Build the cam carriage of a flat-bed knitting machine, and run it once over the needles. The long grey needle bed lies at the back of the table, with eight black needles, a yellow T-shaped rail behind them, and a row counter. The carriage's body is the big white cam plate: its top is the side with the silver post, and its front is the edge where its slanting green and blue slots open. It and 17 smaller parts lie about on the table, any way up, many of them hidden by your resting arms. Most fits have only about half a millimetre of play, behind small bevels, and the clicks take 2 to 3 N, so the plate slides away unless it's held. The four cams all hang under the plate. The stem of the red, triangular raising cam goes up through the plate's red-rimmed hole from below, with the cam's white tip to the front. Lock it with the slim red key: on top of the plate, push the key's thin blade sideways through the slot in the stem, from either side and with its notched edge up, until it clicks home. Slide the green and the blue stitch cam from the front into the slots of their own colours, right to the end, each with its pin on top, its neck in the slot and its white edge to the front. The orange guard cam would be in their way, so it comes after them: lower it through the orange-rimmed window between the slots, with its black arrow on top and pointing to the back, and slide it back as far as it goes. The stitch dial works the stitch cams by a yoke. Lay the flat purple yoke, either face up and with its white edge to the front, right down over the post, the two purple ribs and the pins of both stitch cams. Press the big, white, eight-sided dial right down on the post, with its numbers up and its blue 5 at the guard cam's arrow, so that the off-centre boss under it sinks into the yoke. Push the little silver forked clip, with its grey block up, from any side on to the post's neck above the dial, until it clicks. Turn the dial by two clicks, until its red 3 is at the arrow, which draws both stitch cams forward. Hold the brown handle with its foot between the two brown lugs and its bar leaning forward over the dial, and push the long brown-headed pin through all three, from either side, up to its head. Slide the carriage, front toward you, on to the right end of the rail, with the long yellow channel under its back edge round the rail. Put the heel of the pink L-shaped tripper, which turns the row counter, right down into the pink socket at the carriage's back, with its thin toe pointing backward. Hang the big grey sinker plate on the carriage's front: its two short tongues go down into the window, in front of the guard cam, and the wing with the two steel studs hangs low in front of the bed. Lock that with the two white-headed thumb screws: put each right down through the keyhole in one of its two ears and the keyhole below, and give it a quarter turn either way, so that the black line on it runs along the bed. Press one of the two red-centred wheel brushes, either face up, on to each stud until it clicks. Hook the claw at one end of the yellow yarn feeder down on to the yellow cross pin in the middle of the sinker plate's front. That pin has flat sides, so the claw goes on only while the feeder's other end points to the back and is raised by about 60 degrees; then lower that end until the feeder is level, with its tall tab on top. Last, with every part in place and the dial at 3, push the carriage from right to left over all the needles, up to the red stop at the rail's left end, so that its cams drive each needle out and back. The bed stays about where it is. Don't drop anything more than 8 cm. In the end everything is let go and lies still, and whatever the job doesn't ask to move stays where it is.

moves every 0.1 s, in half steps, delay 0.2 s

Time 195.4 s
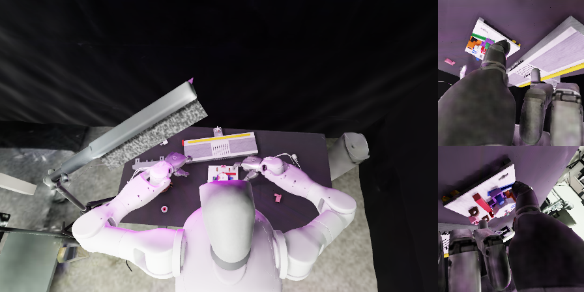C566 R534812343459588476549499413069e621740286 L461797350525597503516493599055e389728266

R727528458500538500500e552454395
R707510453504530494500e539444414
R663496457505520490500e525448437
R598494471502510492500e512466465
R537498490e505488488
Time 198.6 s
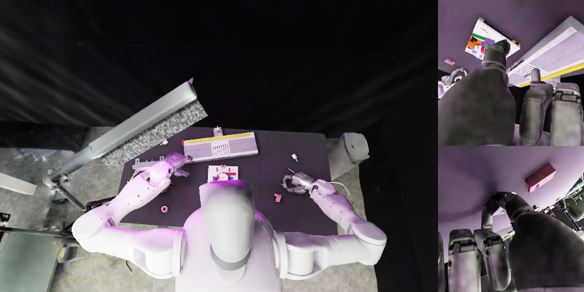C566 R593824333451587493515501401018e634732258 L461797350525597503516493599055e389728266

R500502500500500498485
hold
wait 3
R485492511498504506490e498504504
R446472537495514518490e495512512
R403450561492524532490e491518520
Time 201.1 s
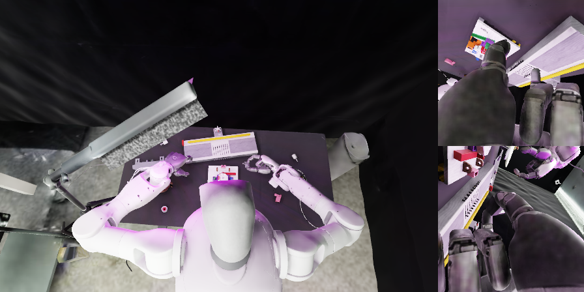C566 R536798354407535489497463407018e624747274 L461797350525597503516493599055e389728266

R391442482470488530490e462524538
R419452482477488523490e468516528
R453470487485492511490e481508517
R482488495496496504490e492504508
R496498500
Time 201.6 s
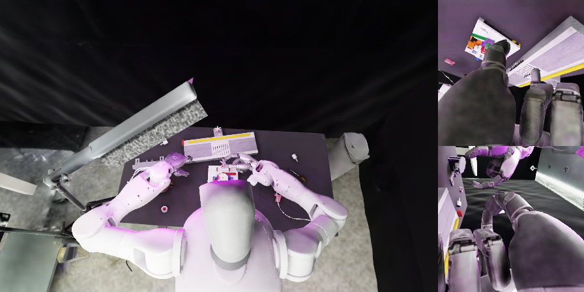C566 R508784351403504476517441421018e615753284 L461797350525597503516493599055e389728266

hold
hold
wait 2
L522482505506508500500e502500506
L573440514520528499500e509502526
L623396515534550498500e516502547
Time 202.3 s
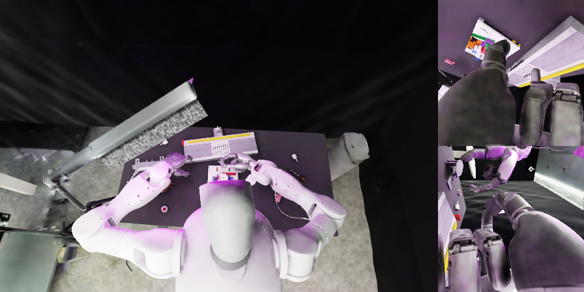C566 R507783350403503474519441422018e614753285 L462796350525597503517492598055e390728268

L640374506542562502500e519496557
L623386493540556506500e519490555
L579426490528536505500e514490539
L530472496512514503500e505494514
L506494498
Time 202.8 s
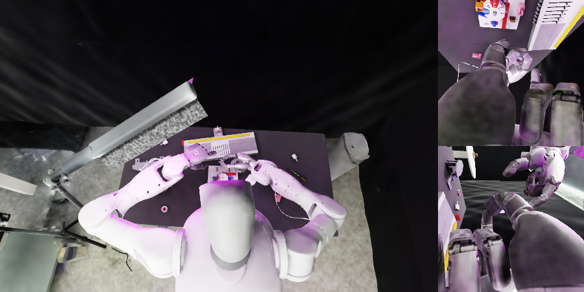C566 R507783350403503474519441422018e614753285 L490771351528594521556466575055e393727278

hold
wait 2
L514508499506508500500e506504508
L547526490518524505500e517512527
L571538480526536507500e526516541
L561530477520530505500e522512535
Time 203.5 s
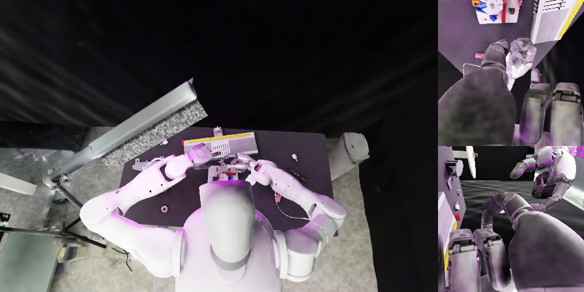C566 R507783350403503474519441422018e614753285 L495770350529592525563462567055e395727281

L527512487508514502500e511504515
L506502498
hold
hold
hold
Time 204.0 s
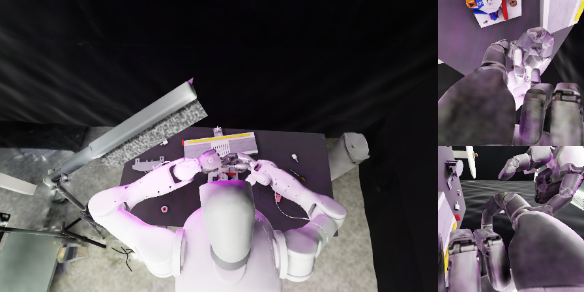C566 R507783350403503474519441422018e614753285 L504775347530590531574457552055e398729287

L502506502502500498490
L504512504502500498490
L504514504500500500495
L504512504
L504508504
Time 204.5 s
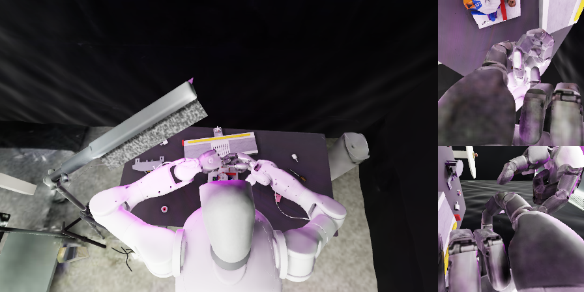C566 R507783350403503474519441422018e614753285 L505776348531590531574456551047e399729287

L504508504500500500492
L502510502502500500492e504490508
L502510502e501486510
L502504504
L504506504
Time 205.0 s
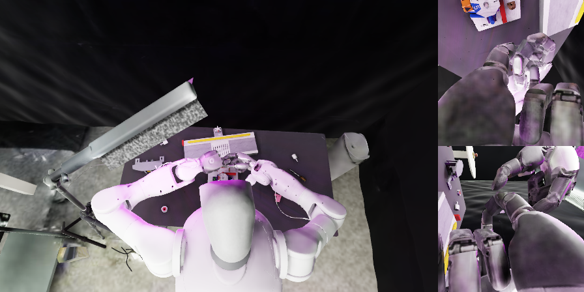C566 R507783350403503474519441422018e614753285 L506779349531590532574456551038e400729289

L502506504
L502508502
L502508502
L502506502
L502506502e504488508
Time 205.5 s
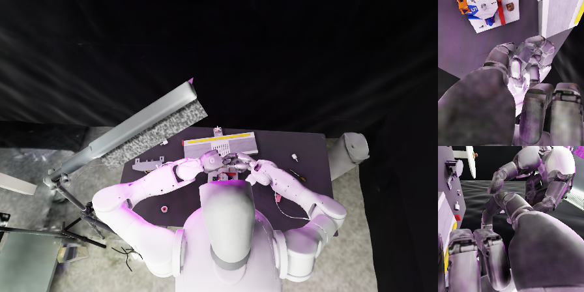C566 R507783350403503474519441422018e614753285 L506781350531590532574456551038e401729290

L504508502e503486510
L504504504
L502506502
L502506502
L502504500500500500463
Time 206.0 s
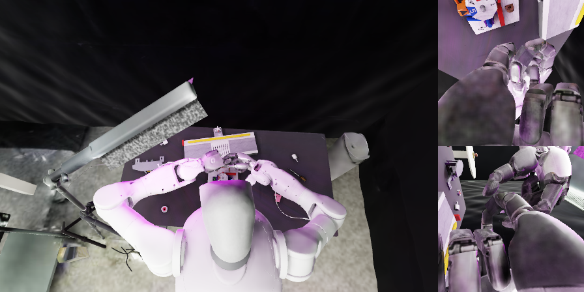C566 R507783350403503474519441422018e614753285 L507782351531590532574456551038e401728292

L500502500500500498463
L500500500500500498486
L502498500500500500486
L502498500500498500486
hold
